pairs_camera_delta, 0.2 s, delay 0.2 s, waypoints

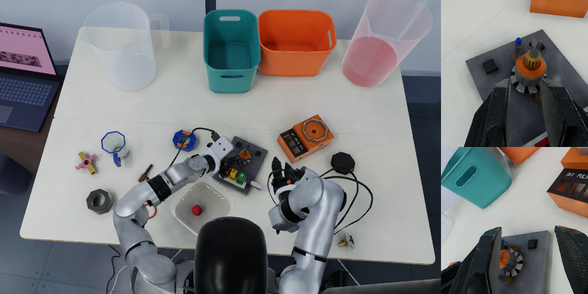R 169 45 936, -6 -77 63, 76 38 53, 42. L 39 23 994, 68 -21 70, 58 75 -34, 22. Camera 990, 1 -41 -91

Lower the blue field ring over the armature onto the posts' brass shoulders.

R: position x=-1 y=+0 z=+0 rotation rx=+0.1 ry=+0.2 rz=+0.8 grip=+1 | L: position x=-44 y=-31 z=-8 rotation rx=-5.7 ry=-8.5 rz=-11.6 grip=+25
